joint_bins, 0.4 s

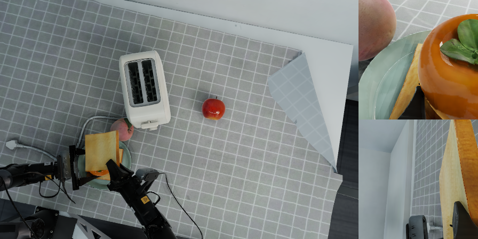R joints 60 96 -40 14 -38 65, 254 80 157, 59 76 -27, 4 -35 -93, 11. L joints 20 109 -18 92 -67 -6, 227 163 36, 31 -86 -41, -94 -34 1, 71. Camera 348 -94 922, 10 2 -99, 21 -98 1

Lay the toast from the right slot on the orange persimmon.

147 146 143 146 83 155 23 128 128 128 128 128 128 167
